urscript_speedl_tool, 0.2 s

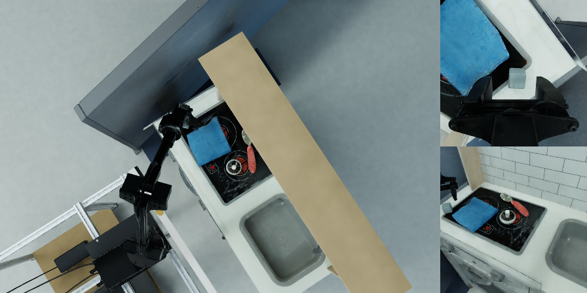R -101 1346 210, 0 100 1, -99 0 17, 56. Camera 1403, 0 99 11, 100 0 0

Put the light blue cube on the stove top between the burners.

speedl(in_tool([-0.007, 0.009, 0.018, 0.00, 0.00, 0.00]), a=5)
rq_move(0)
